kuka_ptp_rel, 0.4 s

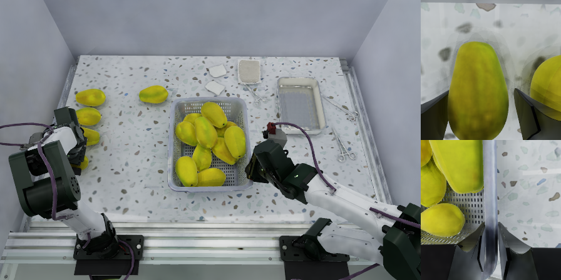R joints 44 63 33 -19 15 44, 221 -119 96, 65 26 -71, 2 -94 -33, 14. L joints 21 94 50 -30 -28 -66, 274 460 30, 8 53 -85, 100 -1 9, 75. Camera -159 7 962, 49 0 -87, 1 -100 0

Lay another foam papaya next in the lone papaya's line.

R: GRIP(0.0)
L: PTP_REL {A1 -0.57, A2 -4.02, A3 3.22, A4 -7.75, A5 0.07, A6 0.07}
L: GRIP(76.0)
